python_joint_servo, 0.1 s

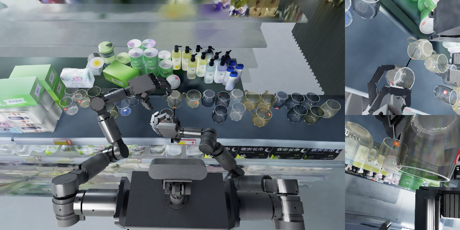R joints -72 117 -145 102 17 -63 74, 486 51 58, 97 -12 -23, -17 -96 -22, 74, tips -58 -52 145, -86 -145 147, -54 -150 141, -6 -90 64. L joints -136 -105 -112 96 -56 -91 -128, 498 105 211, -10 -21 -97, 82 -58 4, 99, tips -59 60 142, -81 168 130, -61 199 127, -11 105 33. Camera -160 7 1013, 57 2 -82, 2 -100 -1
right.servo_j([-1.264, 2.040, -2.528, 1.775, 0.290, -1.100, 1.291])
right.gripper.move(0.074)
right.move_thumb(-0.058, -0.052, 0.145)
right.move_index(-0.086, -0.145, 0.147)
right.move_middle(-0.054, -0.150, 0.141)
right.move_ring(-0.006, -0.090, 0.064)
left.servo_j([-2.379, -1.837, -1.959, 1.681, -0.979, -1.591, -2.236])
left.gripper.move(0.099)
left.move_thumb(-0.059, 0.060, 0.142)
left.move_index(-0.081, 0.168, 0.130)
left.move_middle(-0.061, 0.199, 0.127)
left.move_ring(-0.011, 0.105, 0.033)

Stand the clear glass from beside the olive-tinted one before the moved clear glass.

right.servo_j([-1.264, 2.037, -2.528, 1.775, 0.295, -1.096, 1.290])
right.gripper.move(0.029)
right.move_index(-0.086, -0.145, 0.146)
left.gripper.move(0.101)
left.move_index(-0.080, 0.168, 0.130)
left.move_middle(-0.061, 0.198, 0.127)
left.move_ring(-0.011, 0.105, 0.032)
